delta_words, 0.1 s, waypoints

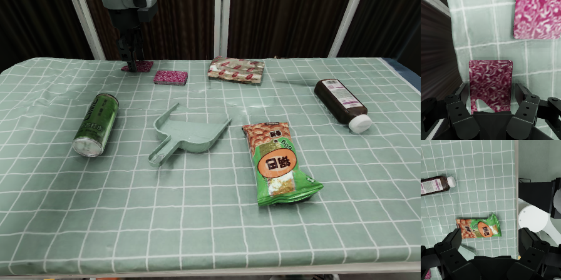R 244 30 211, -1 100 1, -4 1 -100, 85. L -222 332 643, 0 100 0, -8 0 -100, 66. Camera 351, 0 72 69, 100 0 0

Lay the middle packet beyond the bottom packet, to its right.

L right 20 up 27 near 11 ccw 1
